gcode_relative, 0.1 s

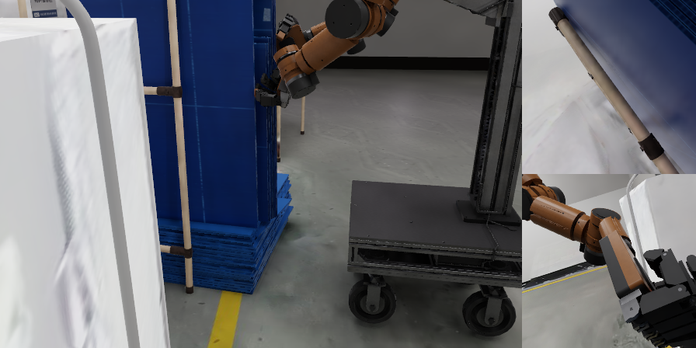R 623 -76 963, 5 100 -8, -51 10 85, 141, tips -88 -47 166, -174 -199 126, -151 -223 122, -37 -91 43, -18 -109 36. L 662 53 839, 100 -5 0, -5 -99 11, 0, tips -103 88 133, -84 93 128, -43 76 100, -37 91 43, -18 109 35. Base. Camera 313 1777 1162, 17 -92 -34, -98 -19 0

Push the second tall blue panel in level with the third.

T1 G91 G1 X0.0 Y0.0 Z0.0 A0.0 B0.0 C0.0 S140.3
T1 M100 (thumb) 0.9 0.6 0.1
T2 G91 G1 X1.5 Y-0.1 Z0.2
